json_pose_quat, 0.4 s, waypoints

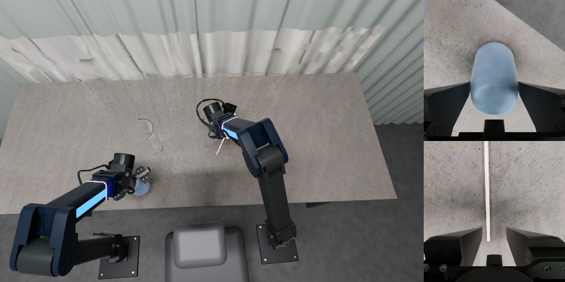R 444 -129 71, 39 -15 -91, 45 89 4, 34. L 224 238 105, 18 8 -98, -49 87 -2, 65. Camera 26 -46 994, 37 -3 -93, -8 -100 0
{"right": {"position": [0.444, -0.129, 0.071], "rotation": [0.210, 0.233, 0.949, -0.028], "gripper": 0.034}, "left": {"position": [0.224, 0.238, 0.105], "rotation": [0.097, -0.254, 0.962, 0.015], "gripper": 0.065}}

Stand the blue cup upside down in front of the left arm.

{"right": {"position": [0.445, -0.138, 0.059], "rotation": [0.211, 0.240, 0.946, -0.052]}, "left": {"position": [0.223, 0.241, 0.095], "rotation": [0.096, -0.260, 0.960, 0.027], "gripper": 0.052}}
